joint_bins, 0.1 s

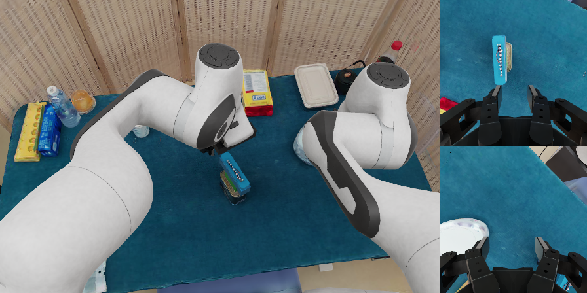R joints -8 -32 2 -152 1 120 85, 363 -289 289, 0 0 -100, -68 73 0, 62. L joints -30 -10 -2 -130 0 119 77, 413 -8 305, 0 1 -100, -43 90 1, 36. Camera 10 15 1072, 46 -3 -89, -8 -100 -1

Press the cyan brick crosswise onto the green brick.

128 128 128 128 128 128 128 185 128 128 128 128 128 128 128 109
